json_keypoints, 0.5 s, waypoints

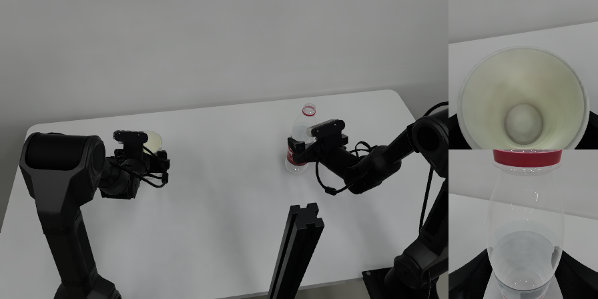R 370 -182 123, 88 29 -37, 32 -95 1, 62. L 407 218 78, 81 -17 -55, -21 -98 0, 75. Camera -235 102 834, 64 -9 -77, -13 -99 0
{"right": {"points": [264.1, -217.3, 167.5, 356.8, -143.1, 122.8, 382.9, -221.2, 123.2]}, "left": {"points": [308.9, 239.1, 144.7, 396.7, 171.8, 78.2, 416.6, 265.1, 78.4]}}

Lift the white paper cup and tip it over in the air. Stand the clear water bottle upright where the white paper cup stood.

{"right": {"points": [263.0, -219.4, 196.4, 356.7, -147.6, 152.9, 381.1, -219.1, 153.1]}, "left": {"points": [307.4, 237.9, 193.9, 396.6, 172.6, 127.6, 414.8, 264.8, 127.8]}}
